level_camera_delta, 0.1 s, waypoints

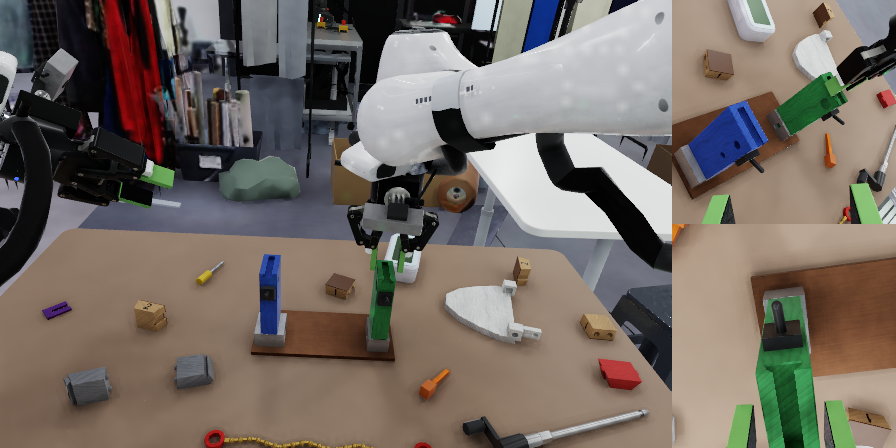R 107 417 627, 1 100 1, -99 1 10, 38. L -216 272 551, 78 48 40, 62 -66 -42, 60. Camera 593, 3 49 87, 100 -6 0

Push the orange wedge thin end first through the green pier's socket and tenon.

R498491499502519497500 L501499500500500500499
